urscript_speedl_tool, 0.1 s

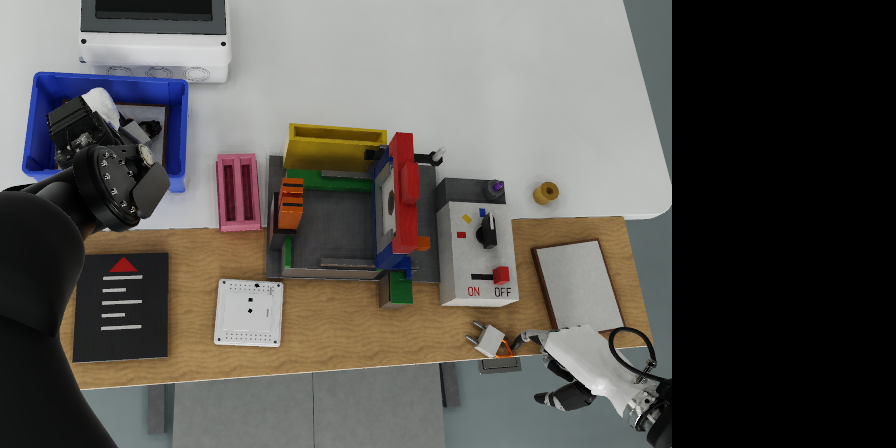R 398 762 39, -69 65 -31, -41 0 91, 65, tips -116 102 153, -126 184 162, -106 114 121, -122 112 104, -143 110 95. L -149 742 344, 52 81 28, -63 14 77, 46, tips 48 105 187, 51 185 197, 52 125 145, 71 129 131, 93 133 126. Camera 774, 16 94 30, 99 -17 0

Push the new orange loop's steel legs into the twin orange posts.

speedl(in_tool([0.013, -0.015, -0.012, 0.00, 0.00, 0.00]), a=5) # right
rq_move(66) # right
set_thumb([0.000, 0.000, 0.000]) # right
set_index([0.000, 0.000, 0.000]) # right
set_middle([0.000, 0.000, 0.000]) # right
set_ring([0.000, 0.000, 0.000]) # right
set_little([0.000, 0.000, 0.000]) # right
speedl(in_tool([0.000, 0.000, 0.000, 0.00, 0.00, 0.00]), a=5) # left
rq_move(118) # left
set_thumb([0.000, 0.000, 0.000]) # left
set_index([0.000, 0.000, 0.000]) # left
set_middle([0.000, 0.000, 0.000]) # left
set_ring([0.000, 0.000, 0.000]) # left
set_little([0.000, 0.000, 0.000]) # left
